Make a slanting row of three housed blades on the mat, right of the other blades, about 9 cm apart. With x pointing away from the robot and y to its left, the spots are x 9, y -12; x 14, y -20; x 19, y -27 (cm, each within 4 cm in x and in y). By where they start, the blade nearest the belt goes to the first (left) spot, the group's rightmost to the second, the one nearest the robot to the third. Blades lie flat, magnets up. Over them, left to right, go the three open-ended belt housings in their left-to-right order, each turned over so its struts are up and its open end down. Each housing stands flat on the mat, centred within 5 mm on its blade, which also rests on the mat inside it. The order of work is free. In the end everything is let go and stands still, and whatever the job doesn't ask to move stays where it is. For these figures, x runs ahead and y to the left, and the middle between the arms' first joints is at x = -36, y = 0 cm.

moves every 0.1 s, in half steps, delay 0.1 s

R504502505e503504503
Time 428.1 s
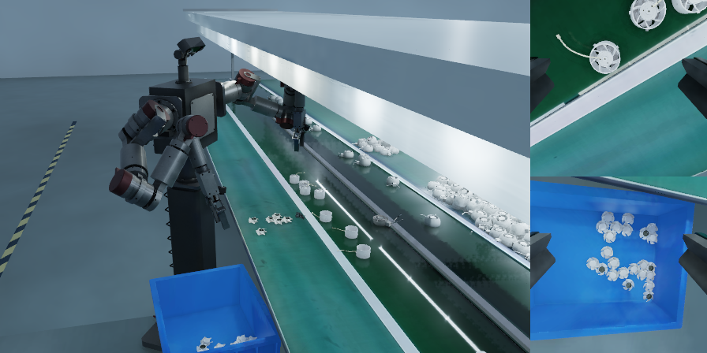C520 R468671607531595492534481408082e415629574 L545671824501600500466500406083e534625869

R514506516506504500500e512512510 L497500497
R531510531513510500500e525524521 L497500497
R545518547519514499500e538534533
R556524565522514501500e549542546
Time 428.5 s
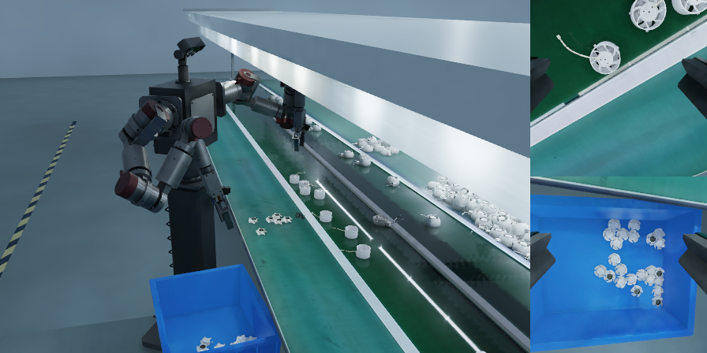C520 R474673612532595497528488405082e421634579 L545671824501600500467500406083e534625870

R562530582525516504500e558546560
R565534597525518506500e565548574
R564540611524518508500e568548588
R557542622521518511500e569544601
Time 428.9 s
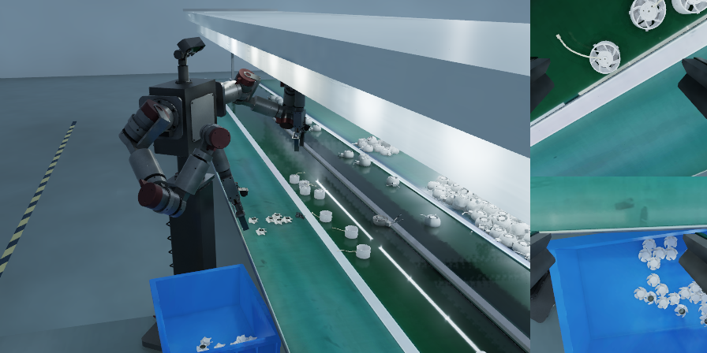C520 R486680628530595508516503401082e431642591 L545671824501600500466500406083e534625870

R549544633518518515500e566538612
R539544641514514516500e560530623
R526544646509512518500e551522628
R511540647504510518500e544514631
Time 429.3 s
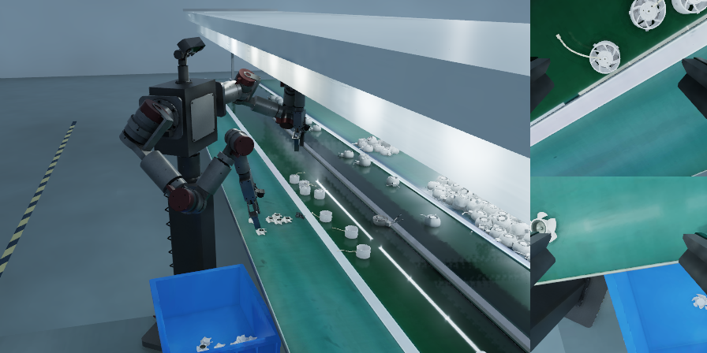C520 R496689655521597515501516401082e443649614 L545671824501600500466500406083e534625870

R499534643498506513500e531506631
R488530636494504513500e521498628
R482522626491502510500e513492623
R477514613488500507500e504488611
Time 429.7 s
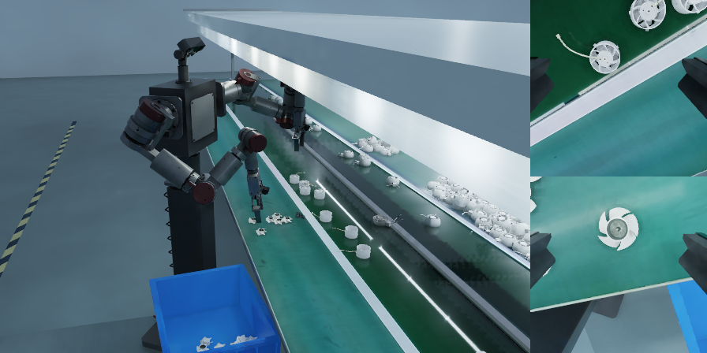C520 R496698686512599511493511401082e449650643 L545671824501600500466500406083e534625870

R473510595487500505500e498484599
R473504578487500500500e492486582
R476500562491498499500e490488565
R482498545494498500500e491490546
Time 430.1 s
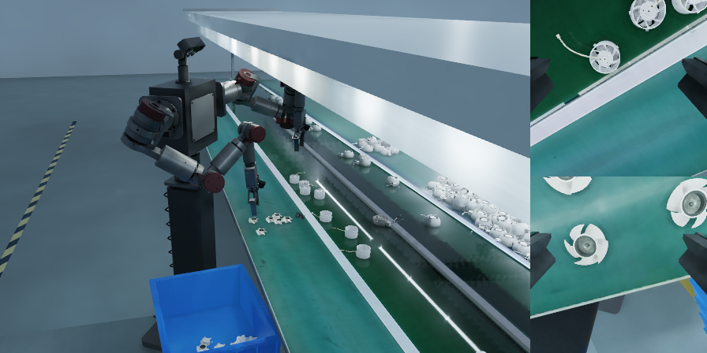C520 R492699701510599502492503400082e449648659 L545671824501600500466500406083e534625870

R488500526e495492527
R493500509e498498511
R496502501
hold
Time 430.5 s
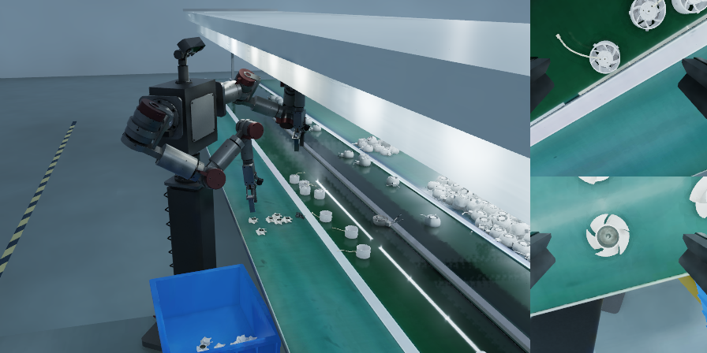C520 R490699705511599500493501400082e448647665 L545671824501600500466500406083e534625870

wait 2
R497504499
R496508501
R497516503498500501495
R496522506498500501495
R496522508500500500489
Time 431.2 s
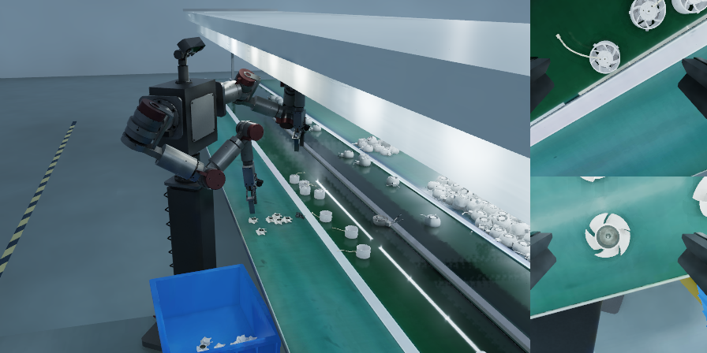C520 R490701706511599500493500400078e447647665 L545671824501600500466500406083e534625870

R495524508500500500489e502504489
R496524506498502501489e504502488
R499522503498500501489
R498522505500500500489
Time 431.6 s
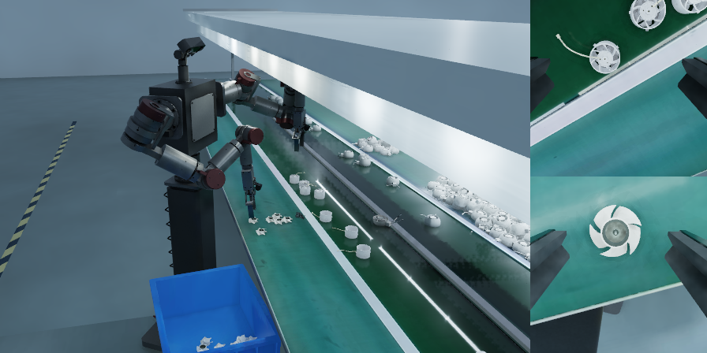C520 R489706708510599499493500400065e446648664 L545671824501600500466500406083e534625870

R497524503500500500489
R498516501500500500491
R498514501500500500495
R500518500e506502487
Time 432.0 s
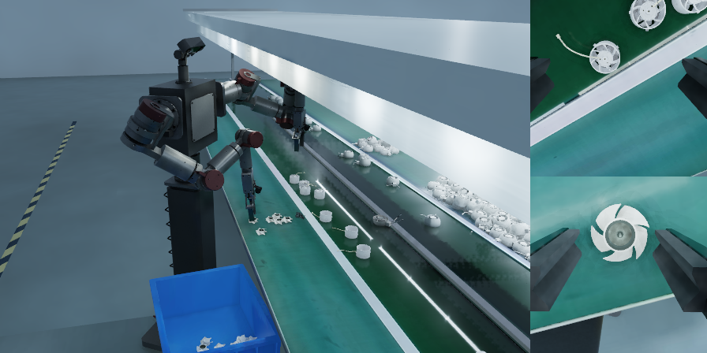C520 R489709708511599499493500400051e445649664 L545671824501600500466500406083e534625870

R499514498e510500486
R501510497
R500510500
R500506500500500500495
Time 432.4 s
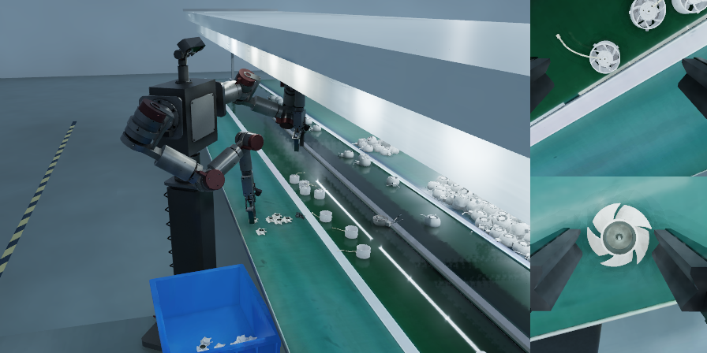C520 R489712708511599499493500400051e446650662 L545671824501600500466500406083e534625870

R499502498500500500495
R499502498500500500489
R500502500500500500489
R500500500500500500489
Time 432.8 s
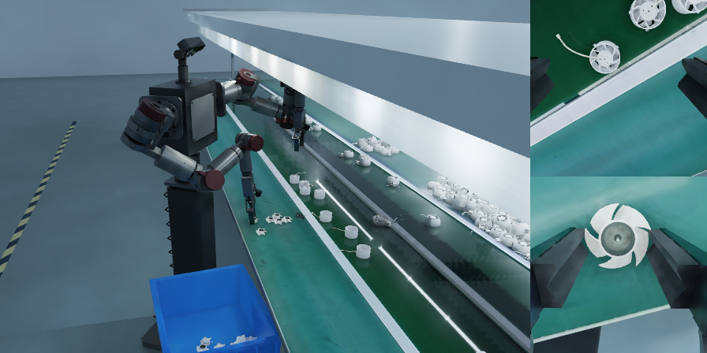C520 R489713708511599499493500400038e446650662 L545671824501600500466500406083e534625870

R500500500500500500489
R500500500500500500489
R500500500500500500489
R498500501500500500495
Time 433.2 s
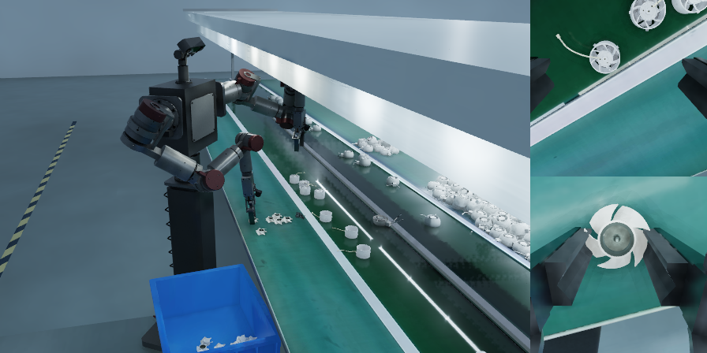C520 R489713708511599499493500400036e446650662 L545671824501600500466500406083e534625870

R500500500500500500495
R500496500500500500495
R500492500500500500505
R500484500
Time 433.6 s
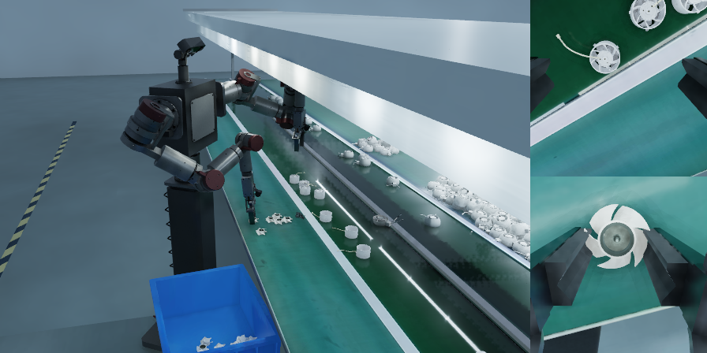C520 R489713708511599499493500400036e446650662 L545671824501600500466500406083e534625870

R500476500
R500474500e518486498
R501474502e520484497
R503480501
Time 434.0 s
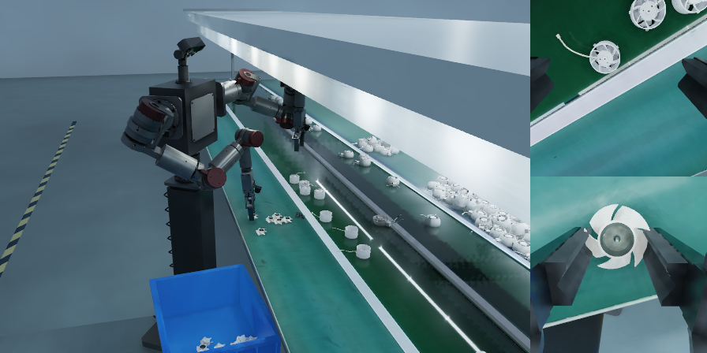C520 R488708708511599499493500400036e448648662 L545671824501600500466500406083e534625870

R502486499
R502494499
hold
hold
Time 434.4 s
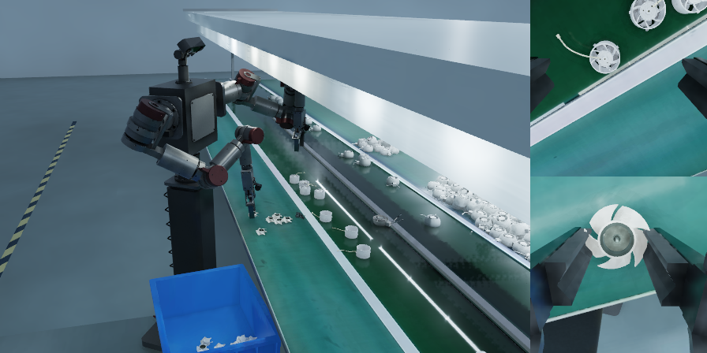C520 R489706708511599499493500400036e450647661 L545671824501600500466500406083e534625870

hold
R507500495e502498499
R527500480e505498492
R552502455500504500500e512496481
R573506431502506499500e517494470
R588508408e518492462
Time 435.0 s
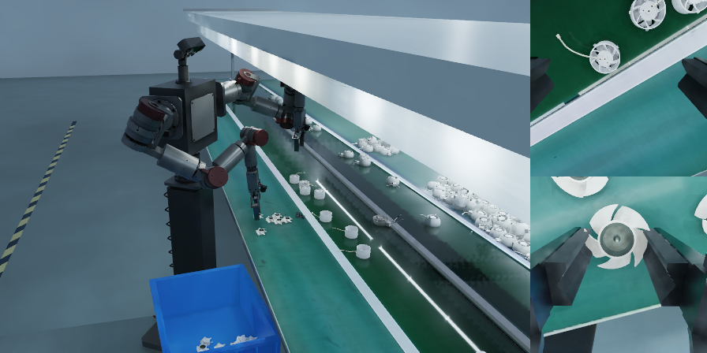C520 R498706700511599500493500400036e451646658 L545671824501600500466500406083e534625870

R594508385500506500500e520488456
R592508368500508500500e523486451
R585508354e521484446
R574508347e518484444
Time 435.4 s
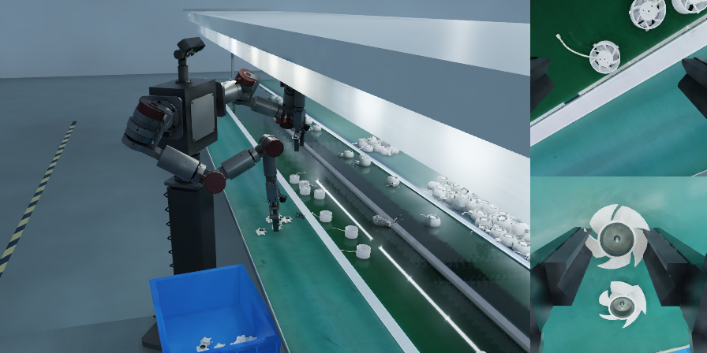C520 R518708673511599500492501400036e455644648 L545671824501600500466500406083e534625870

R560508348500502500500e516482445
R546508358e512482446
R532508371498502501500e510484452
R520506392498500501500e506486459
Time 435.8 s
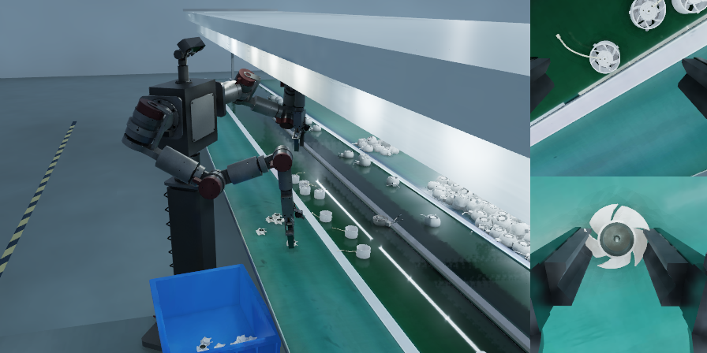C520 R527710647511599500492500400036e458641639 L545671824501600500466500406083e534625870

R512504421500498500500e504490469
R506502453e502496482
R502500482e500498494
hold
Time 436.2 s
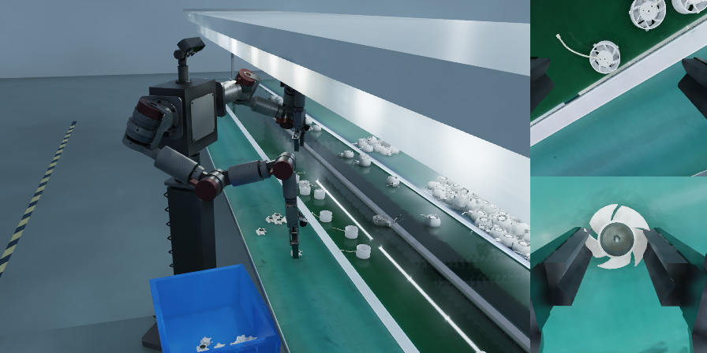C520 R530711633510599499493500400036e459639633 L545671824501600500466500406083e534625870

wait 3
R500504500
R500506500
R500510500
R500512500
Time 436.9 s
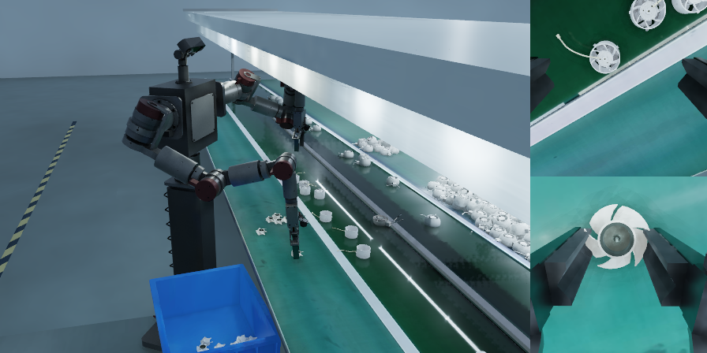C520 R530711633511599499493500400036e459639633 L545671824501600500466500406083e534625870

R500510500
R498508501
R498504501500500500516
R500502500500500500516
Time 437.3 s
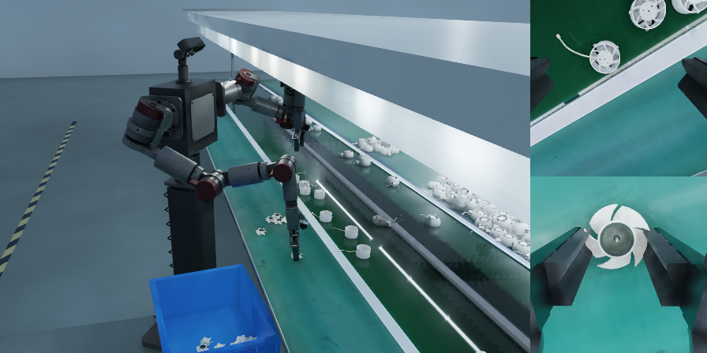C520 R530713632511599499493500400039e459639633 L545671824501600500466500406083e534625870

R500502500500500500511
hold
hold
hold
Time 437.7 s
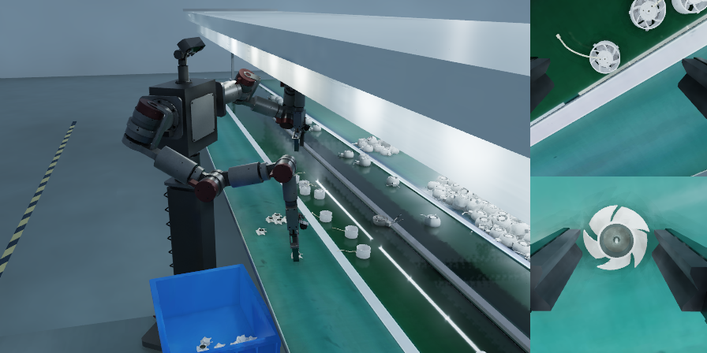C520 R530713632511599499493500400051e459639633 L545671824501600500466500406083e534625870

hold
R500496500
R500490500
R500484500
R500480500
R502476499
R502476499
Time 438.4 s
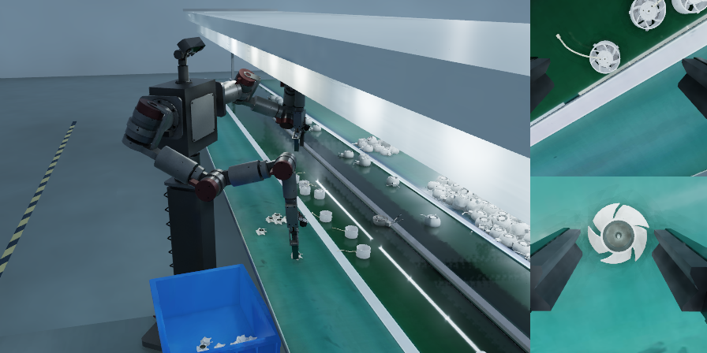C520 R530710633510599499493500400051e459639633 L545671824501600500466500406083e534625870

R500482500
R500488500e502496512
R500494500e502498512
hold
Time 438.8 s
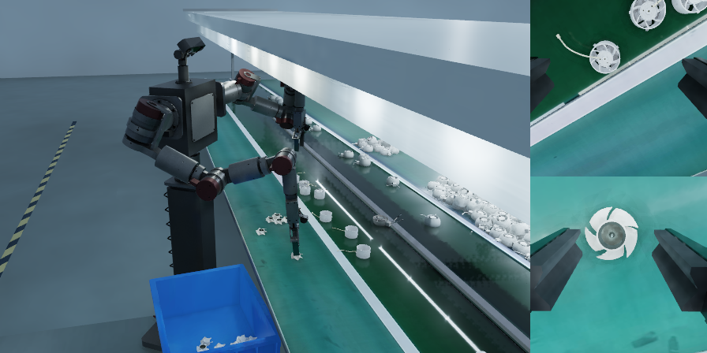C520 R530706632511599499493499400051e460638634 L545671824501600500466500406083e534625870

hold
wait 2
R495502510e498504505
R481504535498496501500e490516519
R462508571496492501500e478532538
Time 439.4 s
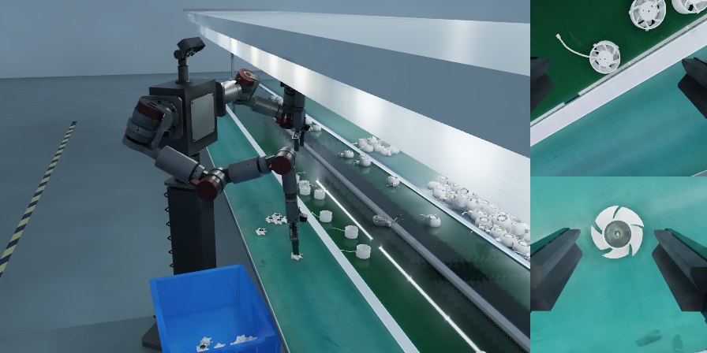C520 R529706634511599499493499400051e459639636 L545671824501600500466500406083e534625870

R442510604497488503500e466542553
R423508628499484503500e457546563
R411504641500484500500e449546565
R404498639502484499500e446542562
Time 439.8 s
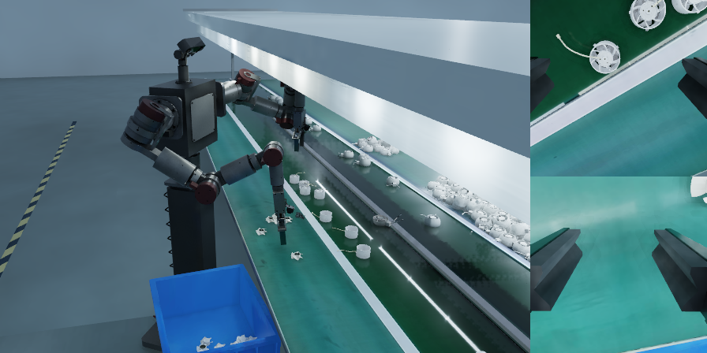C520 R516707656510599497501497400051e452647646 L545671824501600500466500406083e534625870

R407492625504484501500e450532556
R423492598504486501500e460522547
R452494560502492499500e474512529
R481498524e489506510
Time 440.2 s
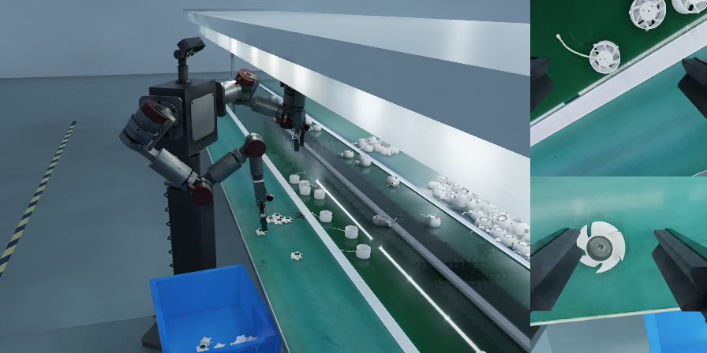C520 R500705679511599501511500401051e443653656 L545671824501600500466500406083e534625870

R496500506
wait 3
R500504500
R500508500
R497518499501498502500
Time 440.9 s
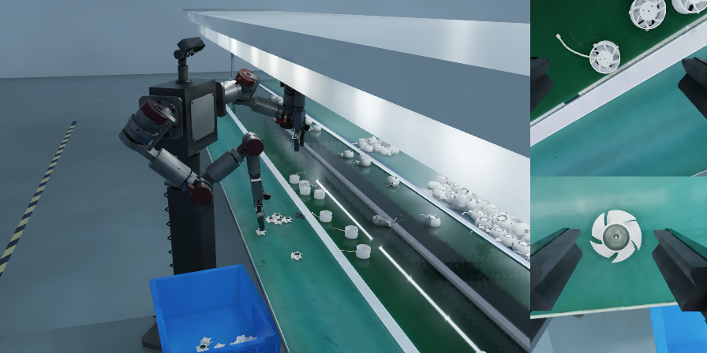C520 R498706681511599501511500401051e442654657 L545671824501600500466500406083e534625870

R498524501e496508482
R500514500e501506480
R501512497
R499518498
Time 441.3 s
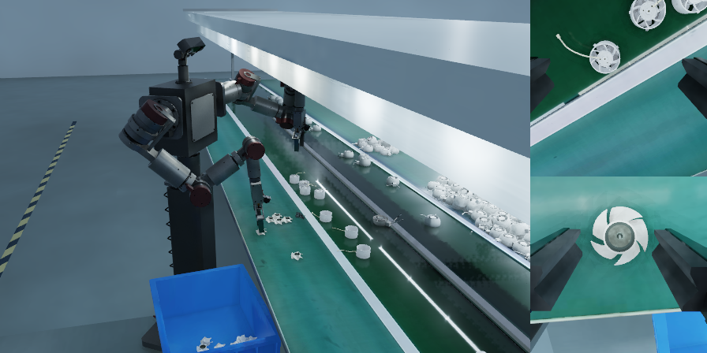C520 R498709682510599502513500401051e441655655 L545671824501600500466500406083e534625870

R500516500
R498512501
R500510500e500504483
R500506500502500499495e502502482
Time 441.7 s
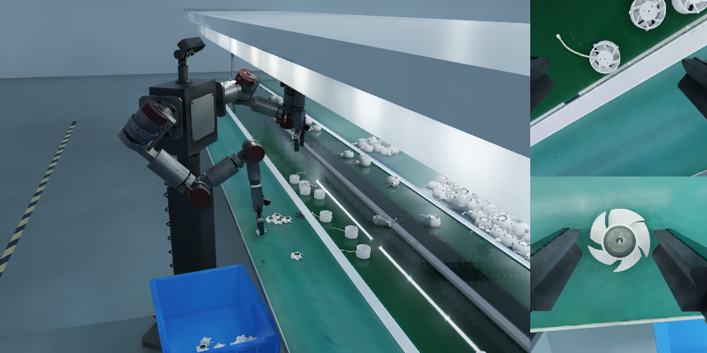C520 R497713682510599502512501401051e440655654 L545671824501600500466500406083e534625870

R503502497502500499495
R499500498500500500489
R499500498500500500489
R500500500500500500489
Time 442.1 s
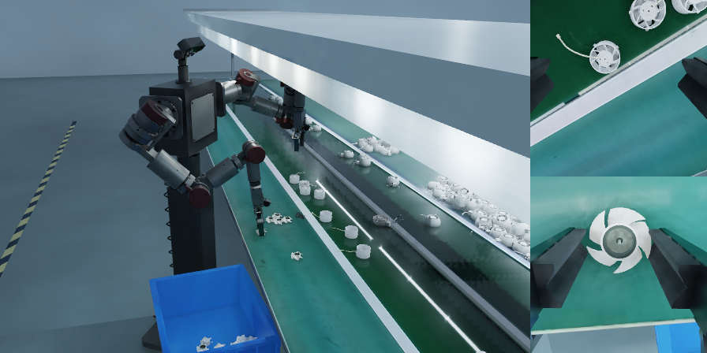C520 R498713682511599502512501401041e440656653 L545671824501600500466500406083e534625870

R500500500500500500489
R500500500500500500489
R500500500500500500489
R500500500500500500495
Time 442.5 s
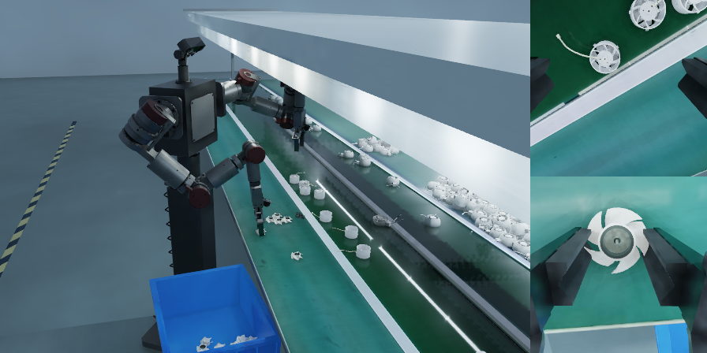C520 R498713682511599502512501401036e440656653 L545671824501600500466500406083e534625870

R500500500500500500495
R500496500500500500495
R500492500500500500505
R500484500
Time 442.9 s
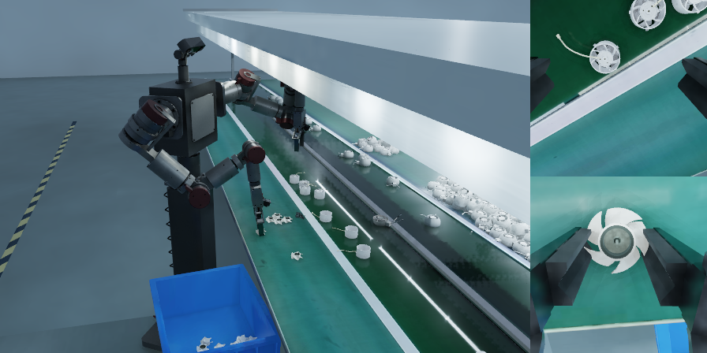C520 R497712681510599502512501401036e441656653 L545671824501600500466500406083e534625870

R500476500
R503474501
R503474501e519488489
R502480499e519490487
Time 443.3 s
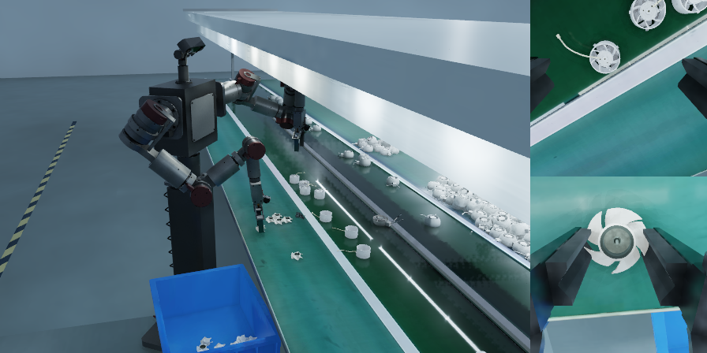C520 R497708682510599502512501401036e443654653 L545671824501600500466500406083e534625870

R503486497
R502494499
hold
hold
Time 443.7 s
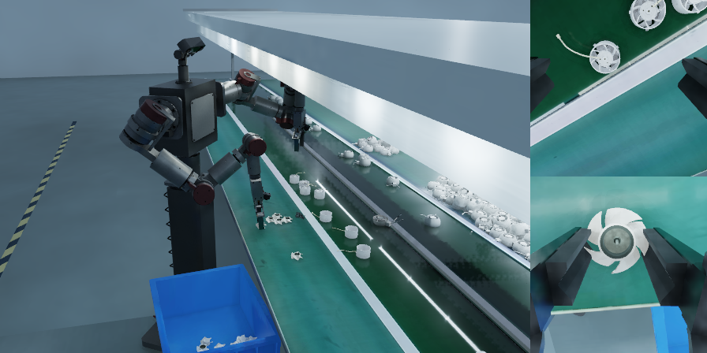C520 R498705681510599502512501401036e445653651 L545671824501600500466500406083e534625870

hold
R508502493e505498496
R533508473e515490488
R562512449498500501500e528480477
R581514430e538472469
R591512416e542466463
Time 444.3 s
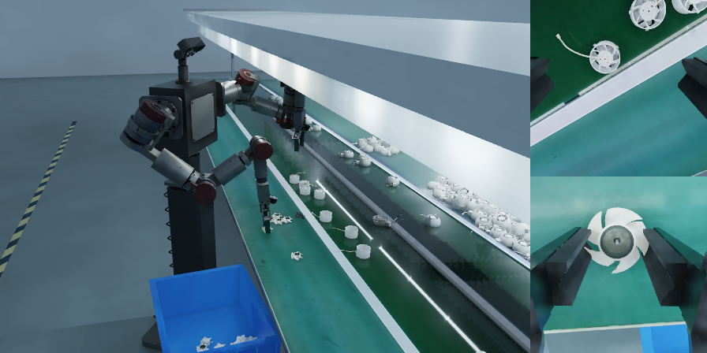C520 R506708675510600502514501401036e448650648 L545671824501600500466500406083e534625870

R587510413e539464462
R575508419e536464464
R557504434e528470471
R535500457e515482482
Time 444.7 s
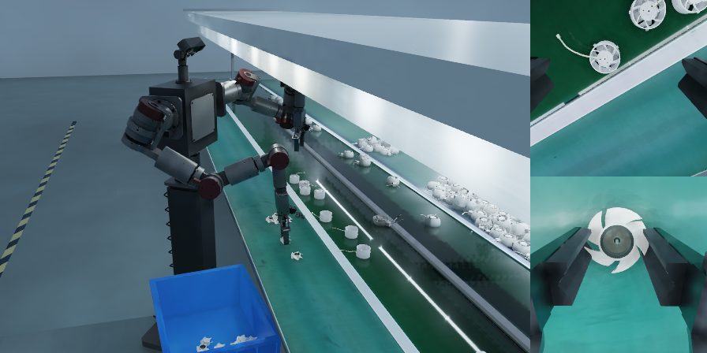C520 R524711656510600501513500401036e456643641 L545671824501600500466500406083e534625870

R515498484e505494492
R503498497
hold
hold
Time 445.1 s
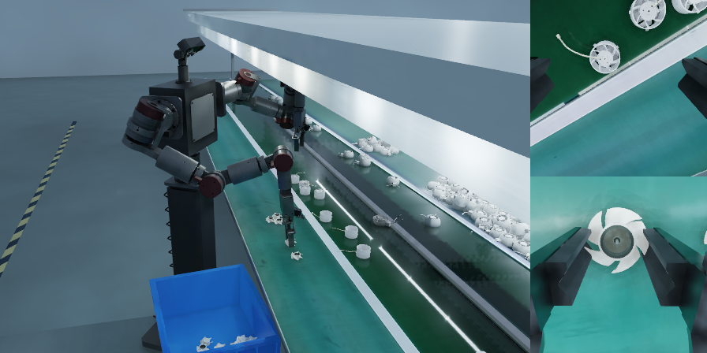C520 R526710654510599501513500401036e458641639 L545671824501600500466500406083e534625870

hold
R500502500
R500504500
R500508500
R500512500
R500510500
R500508500
R500504500499500498516
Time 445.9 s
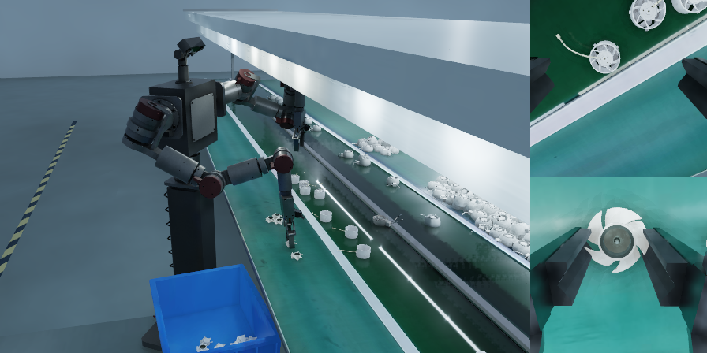C520 R526712654510599501512500401036e458642639 L545671824501600500466500406083e534625870

R498502501499500498516e494506507
R498502501500500500511
hold
hold
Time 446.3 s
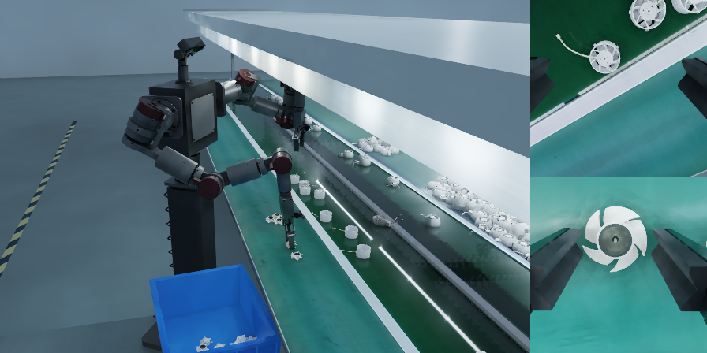C520 R526713654511599501512500401050e457642640 L545671824501600500466500406083e534625870

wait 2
R500496500
R500492500
R500484500
R500478500
R502476499
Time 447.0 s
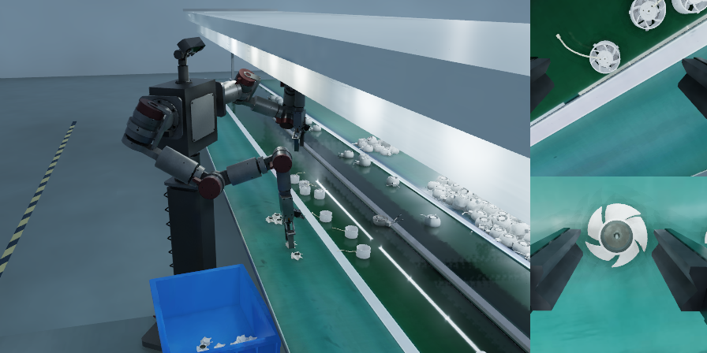C520 R526710654510599501513500401050e457642640 L545671824501600500466500406083e534625870

R502476499
R502482499
R502488499
R500494500e500498513
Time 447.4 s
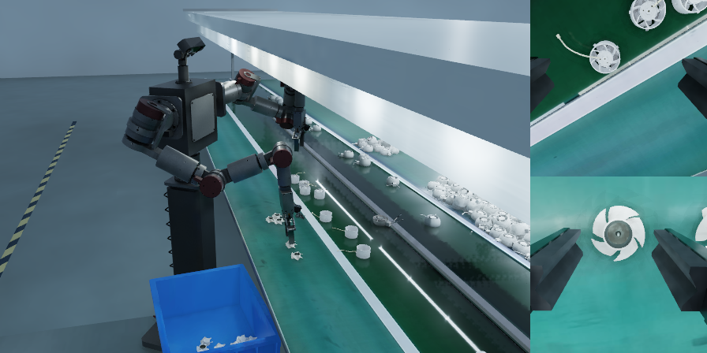C520 R526706654510599501513500401050e458641640 L545671824501600500466500406083e534625870

Re498500513
hold
hold
hold
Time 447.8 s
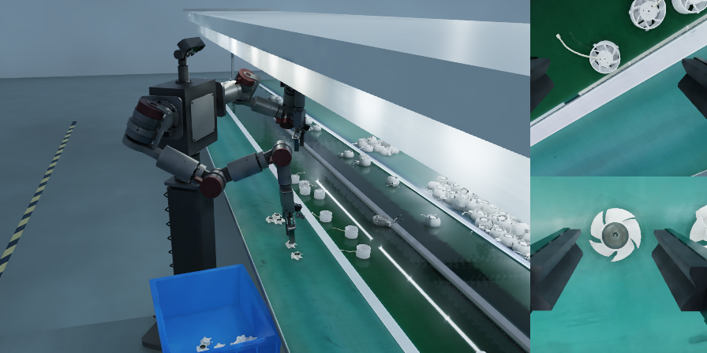C520 R526706653511599501512500401050e458641642 L545671824501600500466500406083e534625870

R502502523499502498500e498502513
R508508580497504492500e494506547
R507512648497502486500e483508583
R501506700499500481500e473508606
R490494719504498477500e465504609
